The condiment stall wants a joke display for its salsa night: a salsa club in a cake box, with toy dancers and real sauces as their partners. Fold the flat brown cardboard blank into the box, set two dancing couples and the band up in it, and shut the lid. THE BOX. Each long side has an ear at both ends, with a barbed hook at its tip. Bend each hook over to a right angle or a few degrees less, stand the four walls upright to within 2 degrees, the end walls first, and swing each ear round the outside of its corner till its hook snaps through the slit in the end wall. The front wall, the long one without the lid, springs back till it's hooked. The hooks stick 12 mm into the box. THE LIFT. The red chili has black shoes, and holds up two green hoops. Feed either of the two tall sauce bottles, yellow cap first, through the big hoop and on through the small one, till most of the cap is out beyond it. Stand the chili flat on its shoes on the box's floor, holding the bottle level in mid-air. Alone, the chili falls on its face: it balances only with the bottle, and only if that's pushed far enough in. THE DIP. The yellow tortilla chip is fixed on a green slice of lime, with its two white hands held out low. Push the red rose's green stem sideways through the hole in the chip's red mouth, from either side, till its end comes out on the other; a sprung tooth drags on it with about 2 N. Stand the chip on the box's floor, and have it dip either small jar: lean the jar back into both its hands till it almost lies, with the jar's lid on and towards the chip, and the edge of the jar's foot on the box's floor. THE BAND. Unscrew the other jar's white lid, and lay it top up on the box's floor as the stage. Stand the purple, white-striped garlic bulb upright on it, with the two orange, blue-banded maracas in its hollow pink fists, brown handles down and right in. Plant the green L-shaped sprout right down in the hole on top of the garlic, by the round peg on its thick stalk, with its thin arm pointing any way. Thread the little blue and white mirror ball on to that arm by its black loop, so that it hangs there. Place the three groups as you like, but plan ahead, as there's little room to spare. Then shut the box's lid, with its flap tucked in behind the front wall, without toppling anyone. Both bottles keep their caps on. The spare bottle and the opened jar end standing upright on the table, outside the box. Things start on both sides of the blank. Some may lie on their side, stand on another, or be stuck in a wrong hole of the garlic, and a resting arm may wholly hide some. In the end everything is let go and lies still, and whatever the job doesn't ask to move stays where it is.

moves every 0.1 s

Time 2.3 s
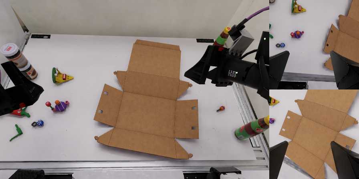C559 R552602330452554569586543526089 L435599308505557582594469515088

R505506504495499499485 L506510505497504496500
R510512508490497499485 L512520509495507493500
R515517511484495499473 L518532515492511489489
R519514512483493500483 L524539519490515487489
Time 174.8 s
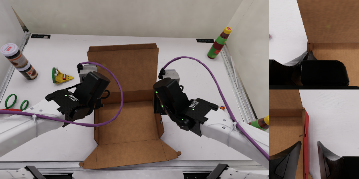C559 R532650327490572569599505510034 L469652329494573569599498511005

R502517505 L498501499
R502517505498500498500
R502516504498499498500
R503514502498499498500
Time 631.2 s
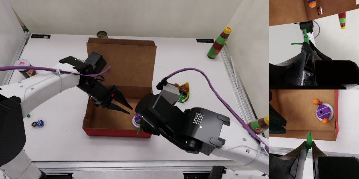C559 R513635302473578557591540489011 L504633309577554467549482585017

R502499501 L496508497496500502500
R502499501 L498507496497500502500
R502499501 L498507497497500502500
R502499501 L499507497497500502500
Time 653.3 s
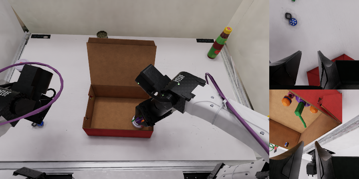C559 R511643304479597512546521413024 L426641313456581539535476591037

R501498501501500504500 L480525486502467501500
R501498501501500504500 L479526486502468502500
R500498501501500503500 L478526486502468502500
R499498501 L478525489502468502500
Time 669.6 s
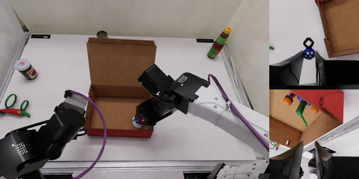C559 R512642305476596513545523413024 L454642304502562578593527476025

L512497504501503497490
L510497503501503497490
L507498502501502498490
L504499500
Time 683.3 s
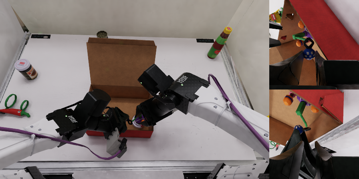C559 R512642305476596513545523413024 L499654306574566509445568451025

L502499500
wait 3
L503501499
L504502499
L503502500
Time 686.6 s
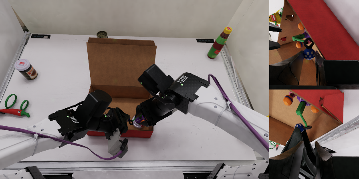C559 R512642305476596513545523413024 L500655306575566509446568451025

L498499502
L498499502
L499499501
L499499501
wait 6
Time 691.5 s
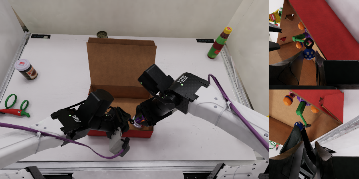C559 R512642305476596513545523413024 L501655307574567510445568451025

L502499503
L502498502
L501498502
L501497502
L501497502
L501497501
L501497501
L501497502
L501497502
L501497501
L501497501
L501497502
L501497501
L501497501
L501497501
L501497501
L501497502
L501497501
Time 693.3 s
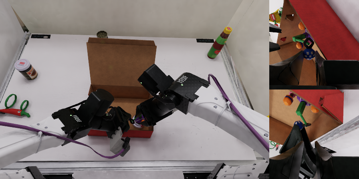C559 R512642305476596513545523413024 L501655308574566510446568451025

L501498501
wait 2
L501499502
L502500502
L502500503
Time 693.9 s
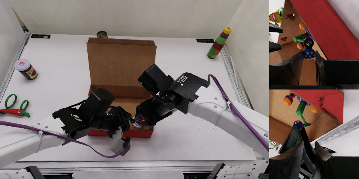C559 R512642305476596513545523413024 L502655308574566510445568451025

L503500503
L503499504
L504499505
L503499504
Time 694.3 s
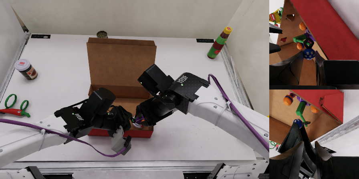C559 R512642305476596513545523413024 L502656309574567510445568451025

L502498503
L501499502
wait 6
L499500501496500496490
L499500502492499493490
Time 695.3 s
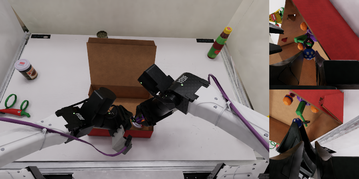C559 R512642305476596513545523413024 L503656309575566510446568451025

L499501500488499489490
L499503498485499488490
L499504494485500488490
L499506491486501490490
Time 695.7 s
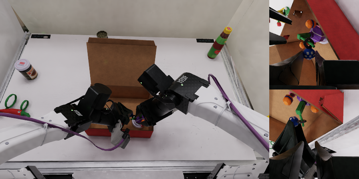C559 R512642305476596513545523413024 L503655311581559506454569443025

L499505491489501493514
L499504491492502495508
L498503492494502497507
L497505492495501499500
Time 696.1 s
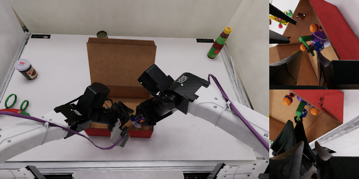C559 R512642305476596513545523413024 L504655310584555503458568441033

L496507493495501500500
L495507493496501500500
L496507493496501500500
L496507493496501500500
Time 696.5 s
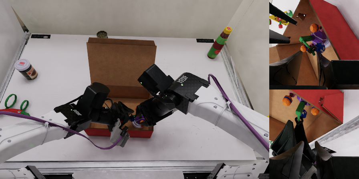C559 R512642305476596513545523413024 L504655310584555503458568440033

L495507493496501500500
L495507493496501500500
L495507493496501500500
L495508493496501500500
L495508493496501500500
L495508492496501500500
L495508492495501501500
L494509492495501501500
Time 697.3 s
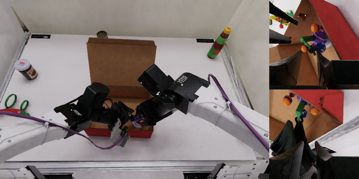C559 R512642305476596513545523413024 L505654310584554503458569441033

L495508492495501501500
L495508492495501501500
L495508492495501501500
L495508492495501501500
L495508492495501501500
L494508493495501501500
L494508494496500501500
L496506495497500501500
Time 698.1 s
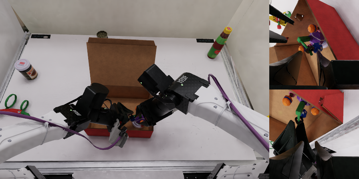C559 R512642305476596513545523413024 L504656309584554501458567439033

L498504496
L498502497
L499502498
L499502498
L499502498
L499502498
L499502498
L499502498
L497501499
L496500500
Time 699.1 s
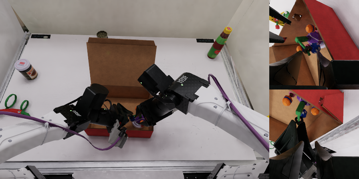C559 R512642305476596513545523413024 L503656309584555501457566438033

L495499502
L494497503
L495496504
L495494504
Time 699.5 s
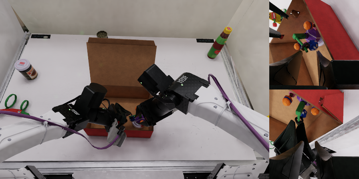C559 R512642305476596513545523413024 L501657309583555500458564436033

L494492506
L492489509503501499500
L491486511504502499500
L492484511505502499500
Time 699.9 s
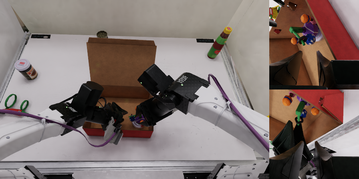C559 R512642305476596513545523413024 L498658311583556500458562434033

L494482510505503498500
L497483507505503498500
L497483507505503498500
L497482507505502498500
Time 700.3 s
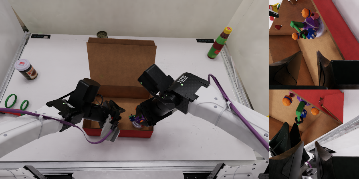C559 R512642305476596513545523413024 L496657312582557500457562434033

L497481509505502497500
L497481509505502497500
L499482507506502497500
L502483505506503497500
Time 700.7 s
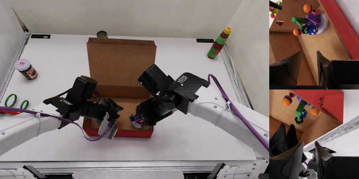C559 R512642305476596513545523413024 L494656313582557500457562434033

L503484503506503498500
L503484504505502498500
L503484504505502498500
L503484505505502497500
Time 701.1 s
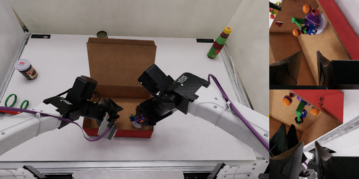C559 R512642305476596513545523413024 L494656313582557499457562434033

L503484505506502497500
L503484505506501497500
L503485505506501498500
L503485505506501498500
L503485505506501498500
L503485505506501498500
L503485505506501498500
L503485505506501498500
L503485505506501498500
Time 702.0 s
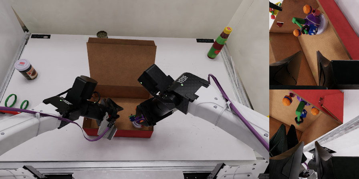C559 R512642305476596513545523413024 L494656313583556499457562435033

L503486505505501498500
L503490504504501498500
L501496502
hold
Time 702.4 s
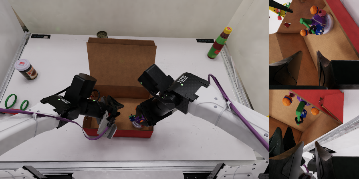C559 R512642305476596513545523413024 L495652315584555501458566438033

hold
R501490500501497500500 L495488503499498499500
R503479501502494500500 L489476506498495497500
R506480503504486499500 L484469509495489494512
R508483506506480499500 L481469509493484491512
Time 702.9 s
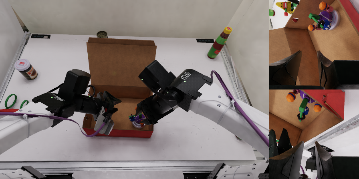C559 R512638306475596514550525417024 L492645317585552507464568436039

R512493506507475498500 L479477506488480489509
R514498505507472497500 L477484506486478488500
R514498507508470498500 L473489507485477488500
R515499509509469498500 L471488510486476487500
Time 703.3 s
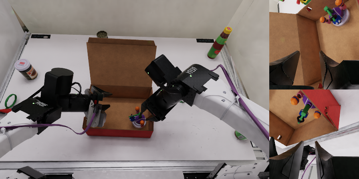C559 R517638308475596514568527432024 L484638319587544521485565426044

R517500512509468498500 L467488512487476487512
R518500515510468498500 L464489513488475486512
R519501517510468499500 L460492514488476486509
R519502519510468499500 L458494514489476486500
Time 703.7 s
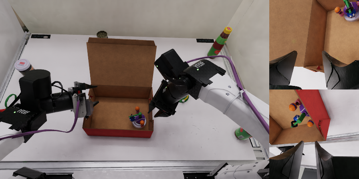C559 R524639311475596513584528454024 L473633323585535540513559420055

R512500515508475500500 L471498510491483490500
R512500516508476500500 L471499509492484490513
R513499518509475500500 L469500510492484490513
R512498518508479501500 L470502509493485491509
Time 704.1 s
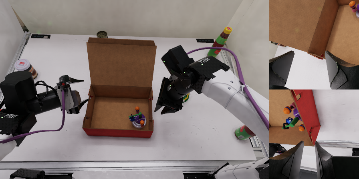C559 R529641315474596512592528473024 L462631326579531553532552421068

R514498522509478500500 L465502512494484491500
R515498522509477500500 L466503511494485490500
R513497521509479500500 L467504511494486491500
R516498522509478500500 L464505512494484491512
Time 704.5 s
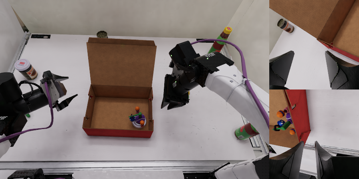C559 R534642319474596512596527489024 L452630329573528563547547425068

R516498523509477500500 L464504512495485490512
R515498523509478500500 L464505512496485491509
R517498524509478500500 L461507514496484490500
R518498523509477500500 L461510515495484490500
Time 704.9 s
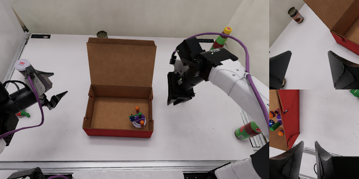C559 R541643324474596512596525510024 L440629333563524574563541434079

R517497524509478500500 L462512516495485490500
R518498524509478499500 L460513517495484490500
R517498523508477499500 L459512517497484490500
R517498522508478499500 L459512517497484490500
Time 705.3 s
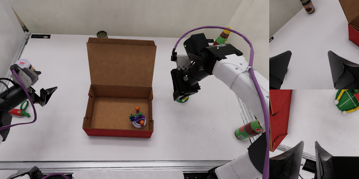C559 R548644330475596514594521528024 L428631337552522583576533444079

R518498523507478499500 L458513518498484490500
R518498521507477499500 L458513519498483489500
R517497521507478499500 L457513520499483490500
R517497520506478499500 L455513521499482490500
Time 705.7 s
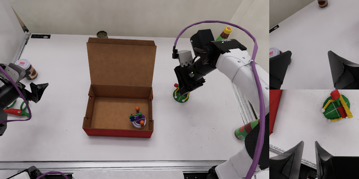C559 R554644335475596514588516546024 L416635342542520589586524454079

R517497520506478498500 L453513523500480491500
R516497520506478498500 L453512524500480491500
R515497519506478498500 L452510526502479491500
R515496518506477498500 L450508528503479492500
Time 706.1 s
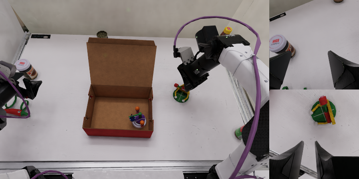C559 R560645341476596514578510561024 L405641348530520593594513467079

R514495518506478498500 L451507528503479492500
R513495518505478498500 L451508529503479492500
R511495517505479498500 L453507528504479492500
R510496515504480498500 L455508526504479492500
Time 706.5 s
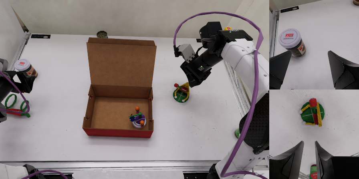C559 R565644345478596514566504575024 L394645355517518597598505482079

R507496511503484499500 L464505519504483494500
R505498509503486500500 L470504517504485496500
R503500509503488500500 L475503517504487497500
R502501509503490500500 L477505517504488497500
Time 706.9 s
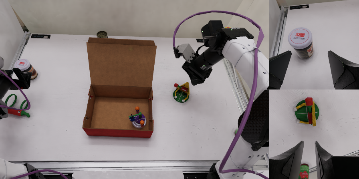C559 R567644347478597513556501583024 L388648360508517598600501492079

R501502509502491500500 L480508516503490497500
R501501509502493501500 L484506513503491497500
R500499508502495501500 L487502510503493499500
R499500507502496501500 L490501510503494500500
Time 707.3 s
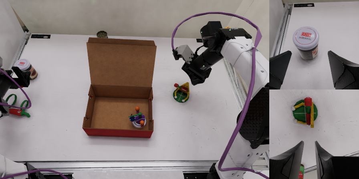C559 R567646348478597512551501586024 L385650363503517599600498497079

R497502507502498502500 L491502510503495500500
R496505507502498502500 L492505511502495500500
R494507507502498502500 L494507511502495500500
R494508507 L495506510502496500500
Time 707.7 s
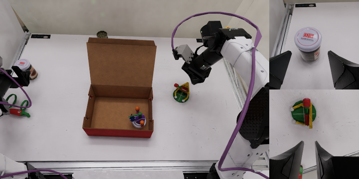C559 R567646349478597514550499586024 L383651364502516599600498498079

R494508505 L496503509502496500500
R495508502 L496501507502496500500
R495508501 L497499506502496500500
R495507500 L498500506502497500500
